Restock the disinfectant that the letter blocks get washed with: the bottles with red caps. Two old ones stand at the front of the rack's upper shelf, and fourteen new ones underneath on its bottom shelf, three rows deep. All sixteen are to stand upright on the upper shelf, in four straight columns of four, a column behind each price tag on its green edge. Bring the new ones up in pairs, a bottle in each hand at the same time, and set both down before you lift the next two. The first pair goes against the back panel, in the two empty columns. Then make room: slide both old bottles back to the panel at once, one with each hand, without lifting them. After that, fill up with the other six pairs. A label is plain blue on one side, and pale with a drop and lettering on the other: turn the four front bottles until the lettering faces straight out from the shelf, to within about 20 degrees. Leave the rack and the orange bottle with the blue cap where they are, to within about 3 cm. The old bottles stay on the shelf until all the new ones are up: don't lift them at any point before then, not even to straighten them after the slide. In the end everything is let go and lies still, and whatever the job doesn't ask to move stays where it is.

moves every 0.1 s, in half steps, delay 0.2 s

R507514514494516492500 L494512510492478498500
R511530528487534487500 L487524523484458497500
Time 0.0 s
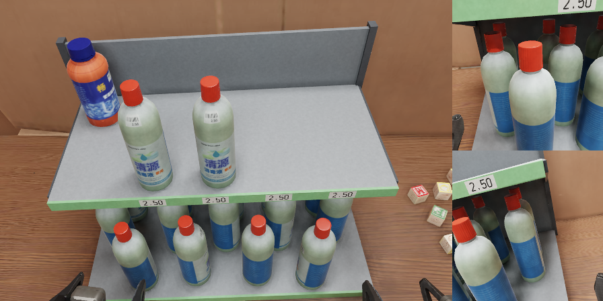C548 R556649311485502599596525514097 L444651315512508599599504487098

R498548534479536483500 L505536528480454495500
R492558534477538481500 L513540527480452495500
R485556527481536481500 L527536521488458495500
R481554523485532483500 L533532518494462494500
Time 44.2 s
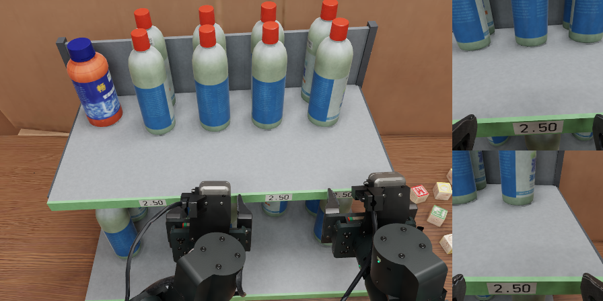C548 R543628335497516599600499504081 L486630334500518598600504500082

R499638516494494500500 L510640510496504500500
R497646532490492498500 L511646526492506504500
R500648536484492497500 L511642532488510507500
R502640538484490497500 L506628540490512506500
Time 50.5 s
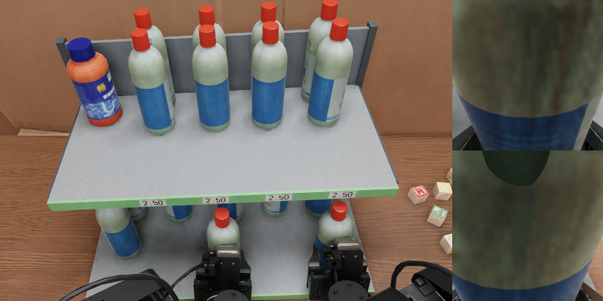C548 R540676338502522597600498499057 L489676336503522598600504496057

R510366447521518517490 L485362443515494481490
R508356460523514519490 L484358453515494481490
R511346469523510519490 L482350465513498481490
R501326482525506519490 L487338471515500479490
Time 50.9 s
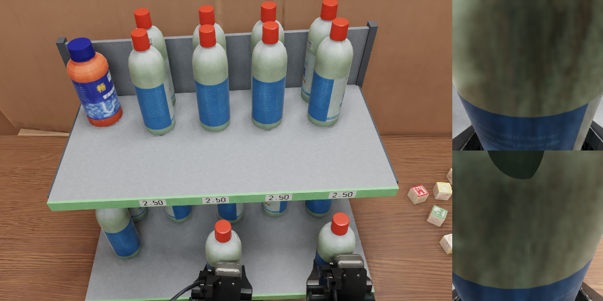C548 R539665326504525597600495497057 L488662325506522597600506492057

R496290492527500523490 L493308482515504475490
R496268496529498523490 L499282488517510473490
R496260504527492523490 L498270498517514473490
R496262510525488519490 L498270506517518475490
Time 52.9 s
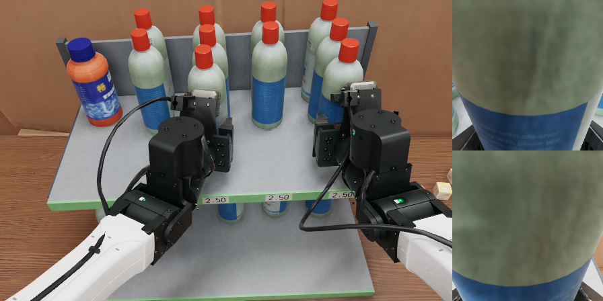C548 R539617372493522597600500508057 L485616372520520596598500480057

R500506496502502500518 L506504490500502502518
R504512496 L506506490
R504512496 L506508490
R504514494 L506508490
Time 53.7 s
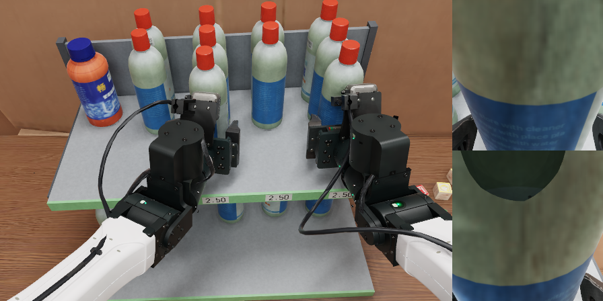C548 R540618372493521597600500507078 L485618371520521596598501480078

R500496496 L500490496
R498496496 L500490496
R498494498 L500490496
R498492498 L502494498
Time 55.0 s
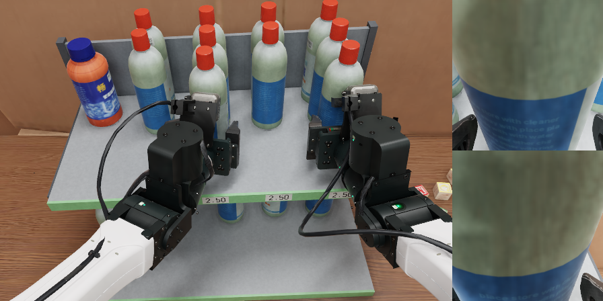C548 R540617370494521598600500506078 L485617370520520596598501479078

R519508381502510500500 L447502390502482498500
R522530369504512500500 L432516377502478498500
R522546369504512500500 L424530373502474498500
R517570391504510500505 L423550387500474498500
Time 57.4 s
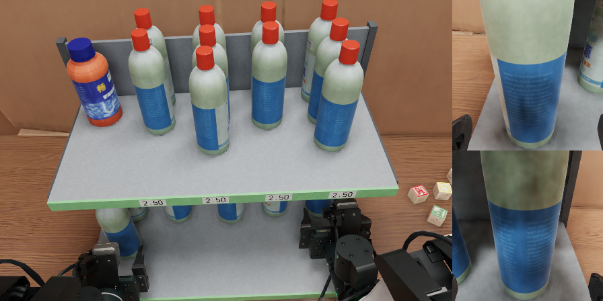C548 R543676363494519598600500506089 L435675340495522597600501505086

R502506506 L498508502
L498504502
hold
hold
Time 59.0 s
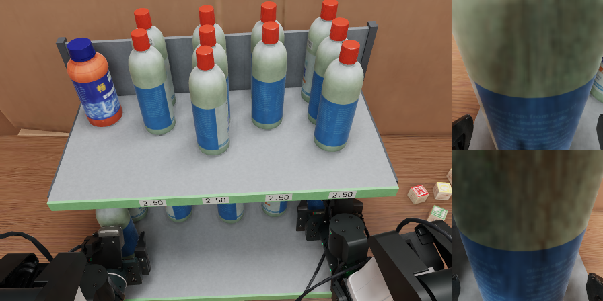C548 R542678376494520598600500506082 L434678352494523597600501506082

R498508500 L500504500
R498506500 L500504500
R498504500
hold
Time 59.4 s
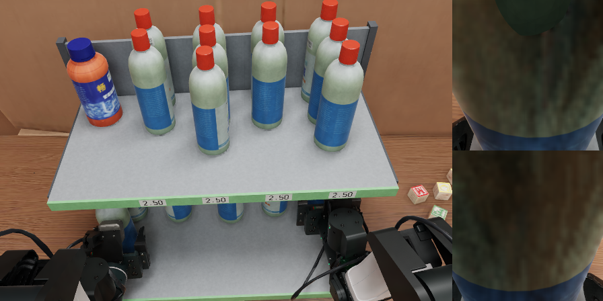C548 R542678377494519598600500506082 L434678354494523597600501506082

hold
hold
hold
hold
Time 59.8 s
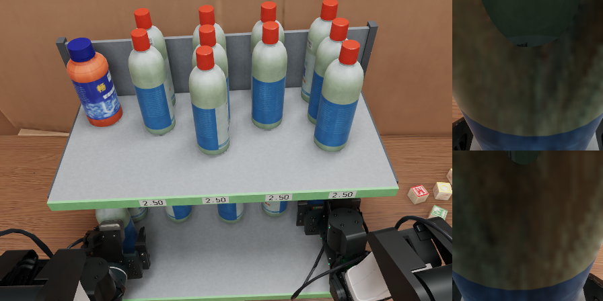C548 R542678377494520598600500506082 L434678354494523597600501506082

R500500498498500500460 L500500500500500500460
R500500498498500500460 L500500500500500500460
R498498500500500500460 L500500500500500500460
R498496500500500500460 L500500500500500500460
R498496500500500502460 L500500500500500500460
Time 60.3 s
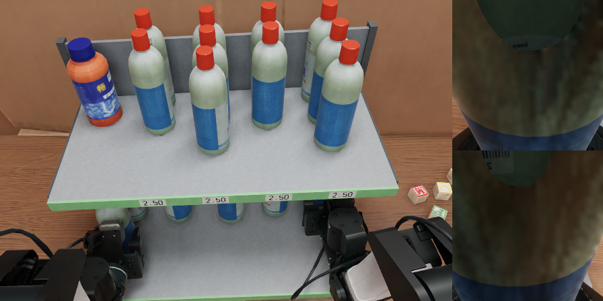C548 R542679377494521598600500506057 L434678354494523597600501506058

R498496500500500502460 L500500500500500500460
R500450506510502504490 L492462504508496500490
R503404514520504505490 L484424511518490499490
R497412480520508505490 L491432480518476499490
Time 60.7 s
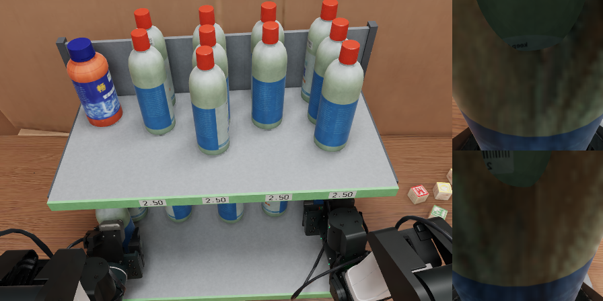C548 R542679377494521597600499506057 L434678354494525597600501506058

R492420450522510507490 L498440452522462497490
R490426416522514507490 L512450423520456495490
R484428405520514509490 L522454413520456493490
R485432399520516509490 L518442413522456491490
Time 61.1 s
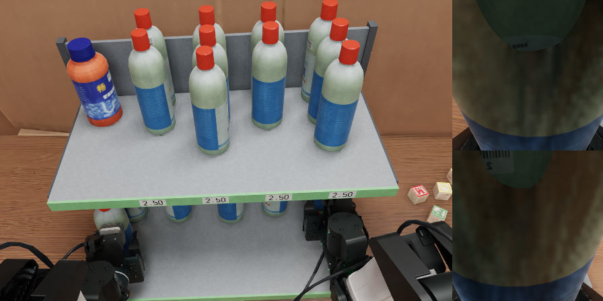C548 R540679367496522597600499505057 L438678345484526595599503515058

R491436398520518509490 L514440415522458489490
R495438398521520511490 L513424427524464489490
R495440400519520511490 L513412437525468487490
R496432406519520513490 L512396451525476487490
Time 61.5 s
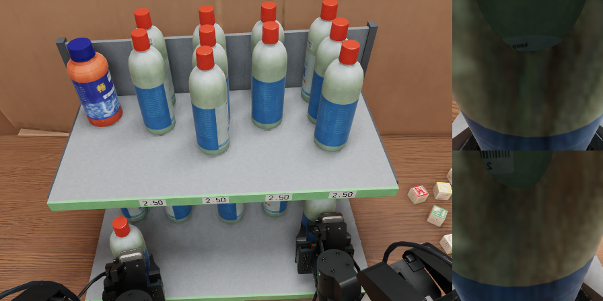C548 R535679351497523597600498504057 L446676333477527593597505523058

R496426414521518513490 L512382461527482485490
R496408424519516515490 L511362473527486483490
R499396430517516513490 L517342485529492481490
R497366442519514517490 L520320493531498479490
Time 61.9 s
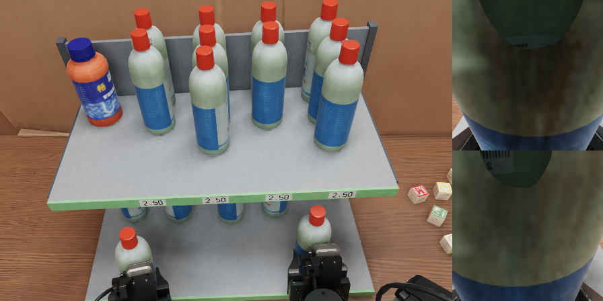C548 R530675335497523597600497504057 L450668324475529592597510523058

R494346454523512521490 L520310495529502479490
R494326466523510523490 L518306497525508481490
R487308477525506523490 L518302497523514481490
R479278489527502527490 L520296503523522481490
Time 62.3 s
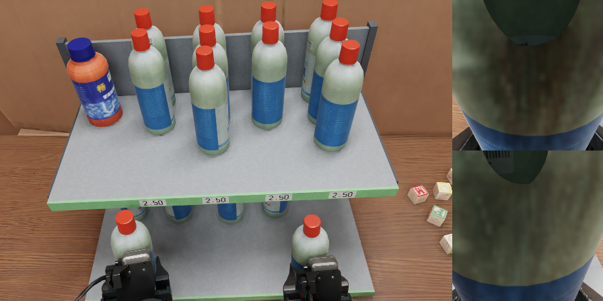C548 R527663325496527596600493506057 L453647323480527594598508519058

R478260493527500529490 L522294507523528483490
R480258503525498527490 L521300517521530487490
R480260509523494525490 L521308525522532489490
R477278529521490523490 L520336547520532491490
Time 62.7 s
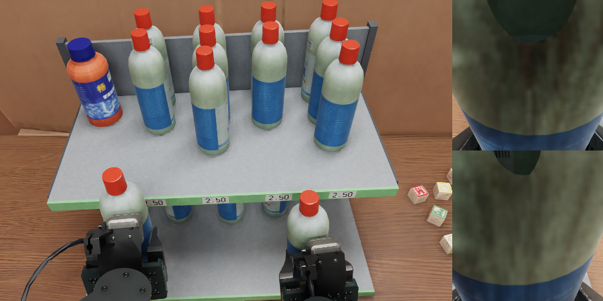C548 R523637323492525597599494510057 L457622324493525597600503506058

R476292545521488521490 L523364563520534493490
R478332581521490517490 L522400581518530495490
R475374603519490511490 L524418591520530495490
R476414629516492507490 L519430601522524495490
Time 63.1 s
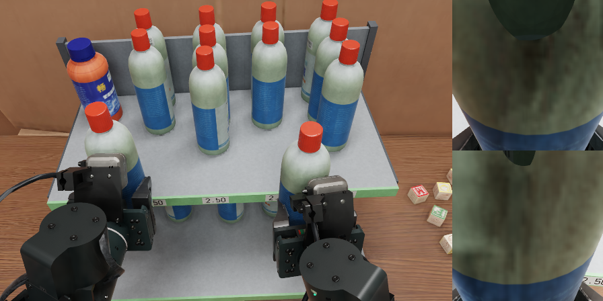C548 R518610330485519597599501515057 L457607336503524597600501496058

R477430641516492507490 L513434608522518497490
R483430641518496509490 L511430608522512497490
R488426635522498509490 L509426606524506497490
R495436602525500511490 L506436582526504495490
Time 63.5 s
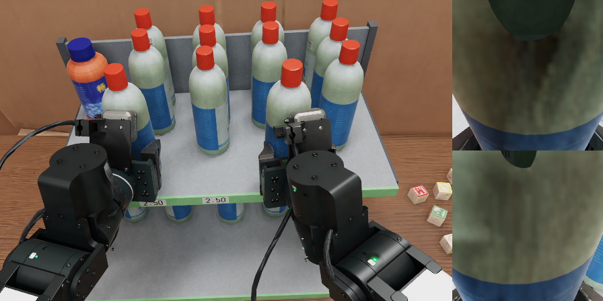C548 R515610355484522596599500516057 L458610357510526596599501489058

R501448572525502511490 L503448562526502495490
R504470536518502509490 L499470532520500495490
R503482518514502505490 L499484514514498497490
R500492506510500504490 L504496500508500498490
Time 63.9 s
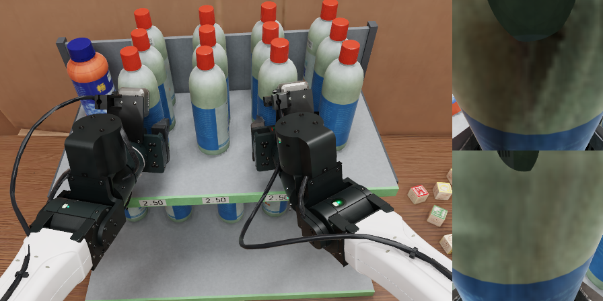C548 R513615370484522596599500516057 L459614370512525596599501488058

R500510500504502500490 L508514496502500500490
R502506498504502500522 L508506496504500500522
R502500498504502500522 L506504496502500500522
R504500500504502500519 L504504496502500500518
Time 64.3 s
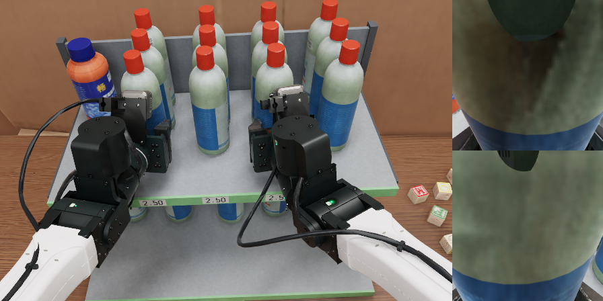C548 R512616371484521596599500517068 L459616371512523597599501488069

R506506498 L506508496
R506506498 L506508496
R506506498 L506508494
R506510498 L504508496
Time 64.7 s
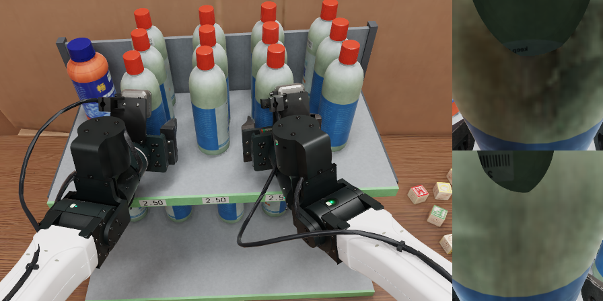C548 R512616371484520597599500517078 L459615371512523597599501488078

R506508498 L502502496
R504502498 L502498498
L502496498
R504496500 L502496498
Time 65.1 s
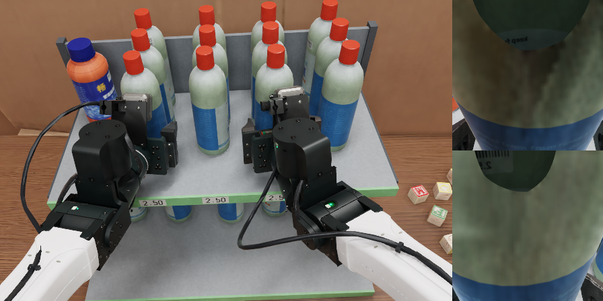C548 R513617371484520597599500516078 L459617370512523597599501488078

R502496500 L500496498
L500496498
L500496498
L498496498
L498496498
L498496498
L498496498
L498496498
hold
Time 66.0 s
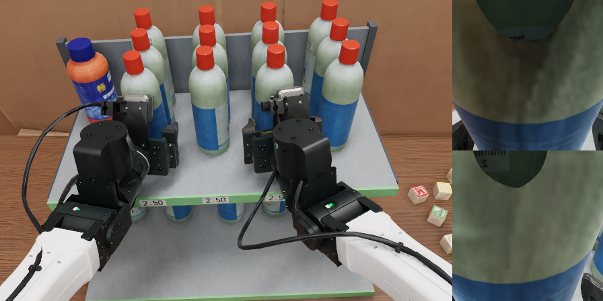C548 R513617371485520597599499516078 L459617370512523597599501488078

hold
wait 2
R511498469500504502500 L493500472500498500500
R521496441502508502500 L487500445500496500500
R529500401504516502500 L477500403502490500500
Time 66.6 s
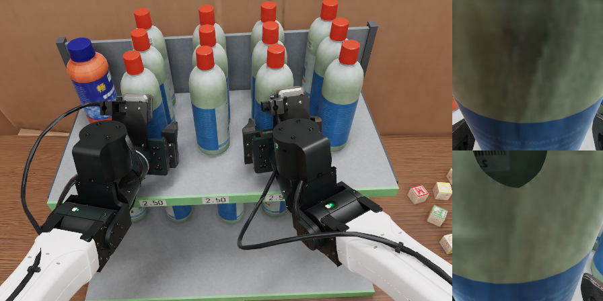C548 R514618369486520597599499515078 L458617368511523597599501488078

R524504373506520502500 L472502379504484500500
R513526359506520504500 L466522365508480500500
R507544358506522504500 L462536364512476499500
R491570386504516502505 L465564388510480498505
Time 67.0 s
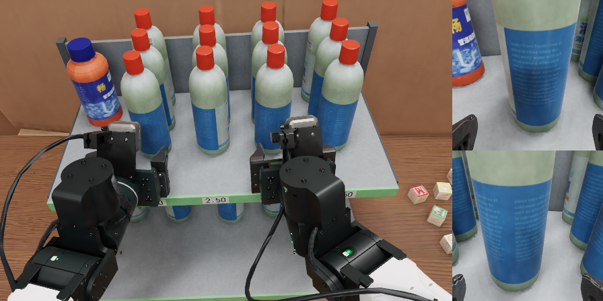C548 R516618349490517598599499511078 L455617349507519598600502492078

R480588413504512500505 L468576413512482497505
R472614457502506498500 L472610455508488498505
R463634486500500496500 L477638483502492500500
R459648516494494490500 L478650511494496500500
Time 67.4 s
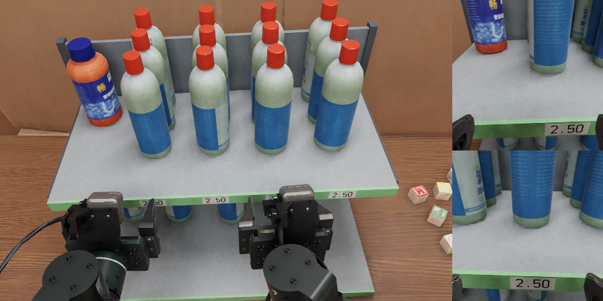C548 R511628332491510599600503509083 L451627332500507600600501500084

R457654528489490486500 L479648527488500503500
R458638538489486488505 L476644543480502505500
R456632544489482488505 L482640547476506505500
R457632558487480489500 L483632561474508503500
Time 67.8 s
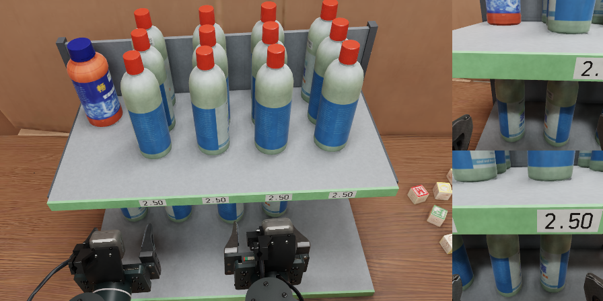C548 R503649337488508599599504512086 L445649336495505600600499505085

R453630568487478489500 L479630573474510503500
R446614585488476493500 L474614597476508501500
R442596597488476497500 L474590623482508499500
R454574592490482496500 L475564617488506499500
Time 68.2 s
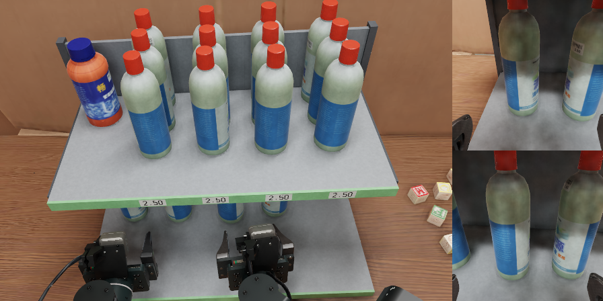C548 R500667346483514597598500517088 L440668346493517598600501507085

R468560582490488496500 L475550603490504498500
R476542551492490496500 L487536563492504498500
R483530527494492498500 L496522534494504498500
R484524511496492498500 L501518514496504500500
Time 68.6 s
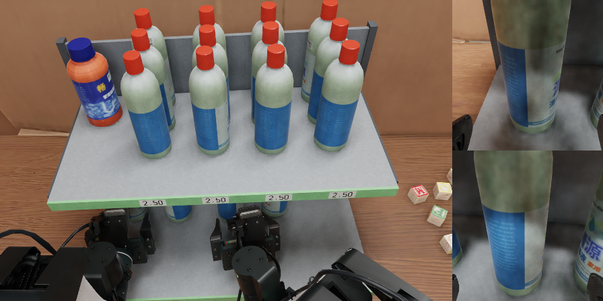C548 R496675359479518596598500521088 L435675362493521597600501507085

R486524509496494498500 L500518510496504500500
R488526509496496496500 L498516510
R490524510496496496500 L498516510
R494520506 L500512508
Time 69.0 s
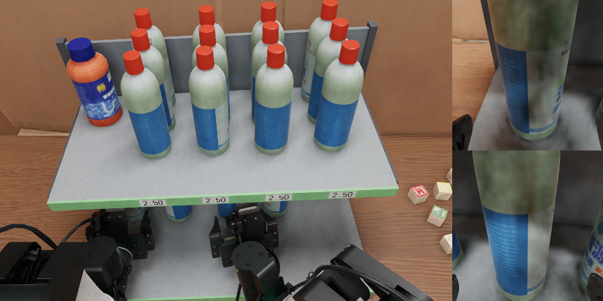C548 R495675360477518596597500523088 L435676363493522597600501506085

R498512504 L500508506
R498506502 L500504504
hold
hold
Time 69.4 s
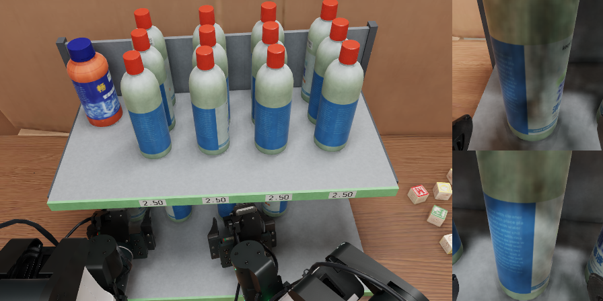C548 R494678361476520595597500525088 L435677364495523597600501505085

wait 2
R495504516 L499504516
R489506533500498500500 L498506534
R486504549 L496504550
R487502557 L495502556
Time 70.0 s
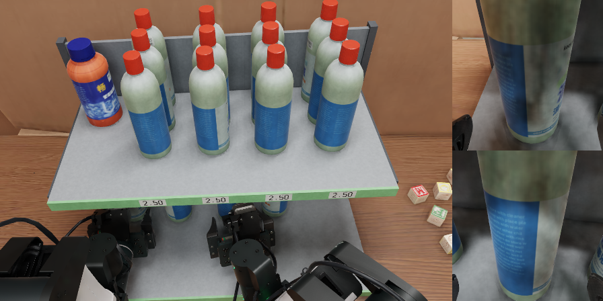C548 R493679364476520595597499525088 L435678368495524597600501505085

R486498551500500502494 L496498550
R490496543500500502494 L498498542
R493498522 L499498524
R496498510 L500500510
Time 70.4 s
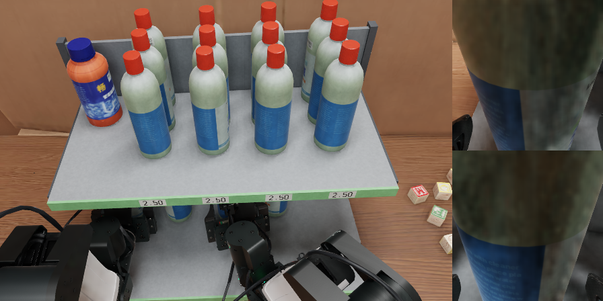C548 R492679373476521595597500524082 L434678376495523597600501505085

hold
hold
hold
hold
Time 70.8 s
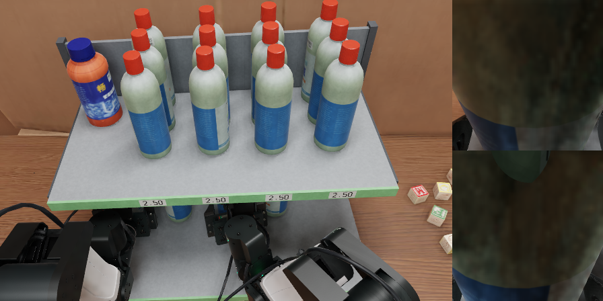C548 R491679374476520595597500525082 L434678377495523597600501505085

R500502500500500500460 L500500500500500500460
R500500500500500500460 L500500500500500500460
R500500500500500500460 L500500502500500500460
R498500498500500500460 L500500502500500500460
R498500498500500500460 L500500500500500500460
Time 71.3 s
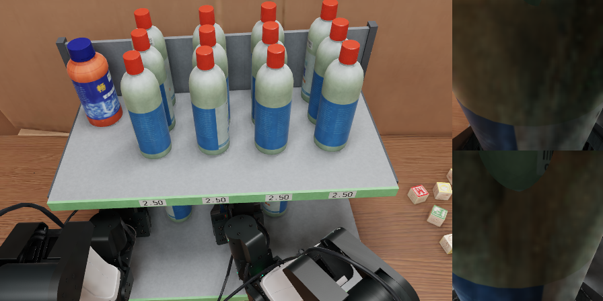C548 R492679374476521595597500524057 L434678377495523597600501505057

R498500498500500500460 L500500500500500500460
R502450506508506508490 L504456508510502500490
R509402514519512513490 L509412516518506501490
R544408494517538515490 L530418495518524501490
R579416472517564515490 L553426474520540501490
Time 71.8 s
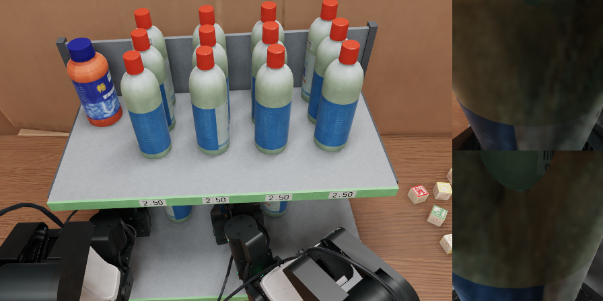C548 R492679374476521595597500524057 L435678377495524597600501505057

R608422451517584517490 L566430451522550501490
R617424433517590517490 L573432439520556501490
R623426426519590519490 L575434432520558503490
R627428424523590519490 L575436428520560503490
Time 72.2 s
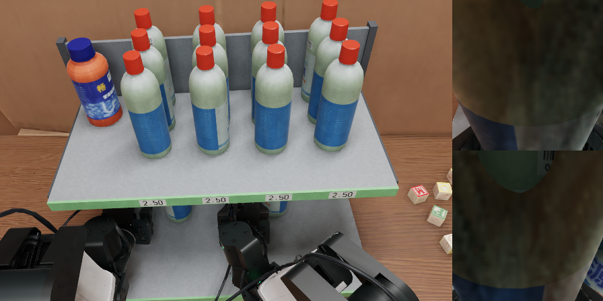C548 R501679368504521598600499496057 L441678371513525596599501486057

R631428428527588521490 L573438427520560503490
R631428428531586521490 L571440425520560501490
R627426430535578516490 L567440427520558501490
R619424436541572514490 L563442427522554501490
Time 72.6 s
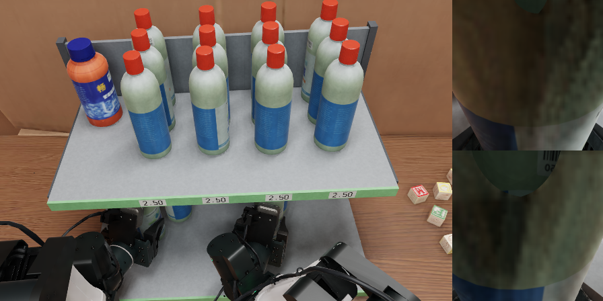C548 R517678359539523589592498460057 L449678360538525589592500461057

R600422451540560508490 L553442437520546501490
R585420466540548506490 L542442446520538501490
R551444488537528510490 L524458467516522501490
R522468503533512511490 L509480480512510501490
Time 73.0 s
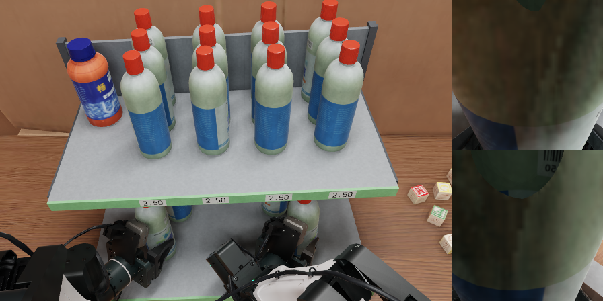C548 R534678348564523573576491436057 L456678350557525579581498442057

R502486502520502503490 L507494488508504500490
R503508486500498490490 L509504488504502500490
R509500484499500486540 L509502488502502500540
R511500483501502488540 L509500488500502500540
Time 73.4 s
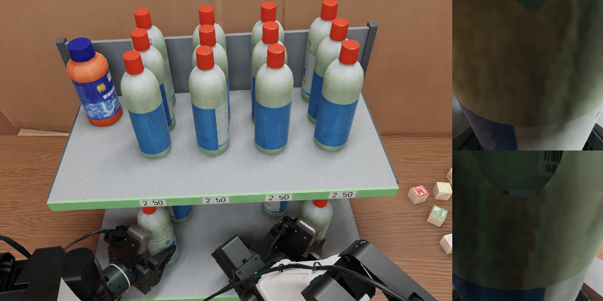C548 R533678351563523574576503435057 L456678349558523578580500441057

R515500483501502488532 L507500488500502500531
R515500483502502490500 L507500488
R515498483501502488500 L509500488
R515498483502504490500 L509500488
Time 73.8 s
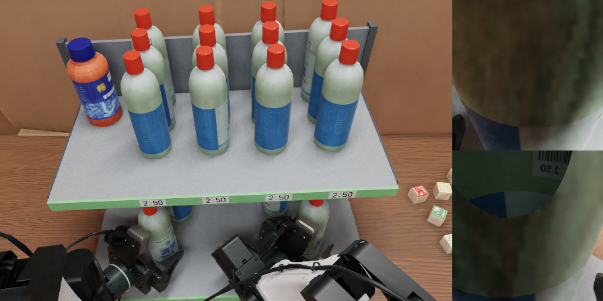C548 R533679351563523575576503435097 L456678349558523578580500441096

R511496487502502492500 L508500490
R491500484491486486500 L485500489498484500500
R471506479481468483500 L467498487498468500500
R459504478477442479500 L456496492498448498500
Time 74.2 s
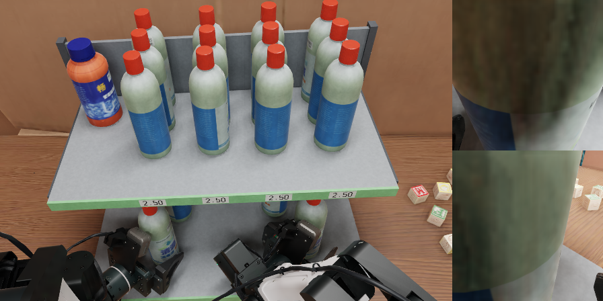C548 R534680349563520575576502435097 L456679347557523579581500441096

R451494486479424485500 L452486500500434498500
R455490488481408481500 L454484500500422498500
R451498488483396481500 L452482496502412498500
R451498488487388485500 L454482496504410496500
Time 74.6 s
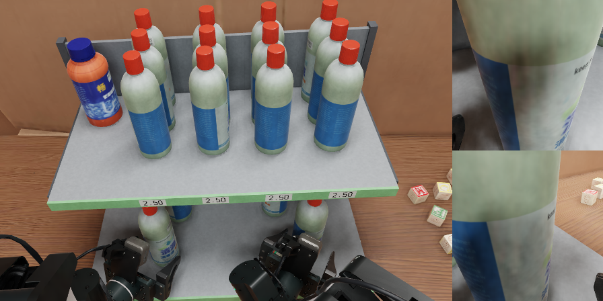C548 R530679344534519592594503465097 L454679343534525591594501465096

R451492488494386490500 L452482494506408496500
R447484486498384498500 L454480494508408496500
R443480481502380500500 L458478494512408493500
R445476479504380504500 L464476500514410491500
